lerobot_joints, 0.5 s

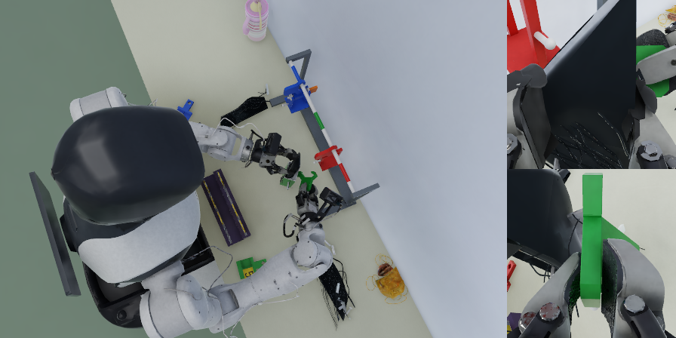R joints -73 -75 85 -93 -24 -24 66, 458 -70 176, 38 86 -34, 59 -50 -63, 11. L joints 84 -71 -57 -104 75 -5 -4, 446 4 207, 76 -64 -7, -64 -77 0, 43. Camera 193 -221 1330, 11 23 -97, 92 -40 1
{"right_j1.pos": -72.7, "right_j2.pos": -75.3, "right_j3.pos": 84.9, "right_j4.pos": -93.0, "right_j5.pos": -24.0, "right_j6.pos": -24.2, "right_j7.pos": 65.6, "right_grip.pos": 9, "left_j1.pos": 84.0, "left_j2.pos": -70.8, "left_j3.pos": -56.9, "left_j4.pos": -103.8, "left_j5.pos": 75.1, "left_j6.pos": -4.6, "left_j7.pos": -3.8, "left_grip.pos": 35}

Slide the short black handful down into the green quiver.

{"right_j1.pos": -72.7, "right_j2.pos": -75.3, "right_j3.pos": 84.9, "right_j4.pos": -93.0, "right_j5.pos": -24.0, "right_j6.pos": -24.2, "right_j7.pos": 65.6, "right_grip.pos": 0, "left_j1.pos": 84.1, "left_j2.pos": -71.4, "left_j3.pos": -56.2, "left_j4.pos": -100.5, "left_j5.pos": 76.1, "left_j6.pos": -4.8, "left_j7.pos": -0.4, "left_grip.pos": 32}
